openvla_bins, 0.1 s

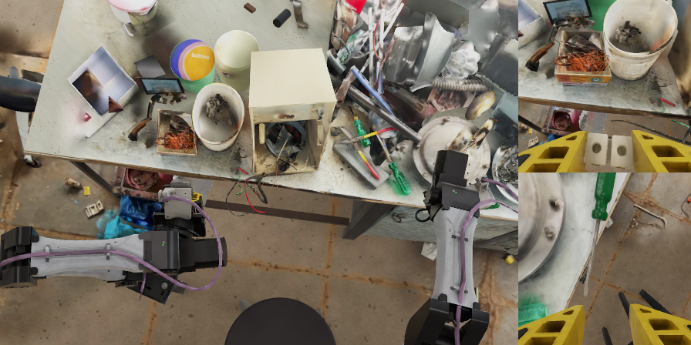R 421 87 1171, 38 17 91, 31 90 -30, 30. L -161 52 1126, 1 -66 76, 100 1 -1, 28. Camera 1267, 0 -26 -97

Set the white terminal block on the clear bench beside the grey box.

128 127 132 128 131 131 67 110 121 132 128 123 106 46
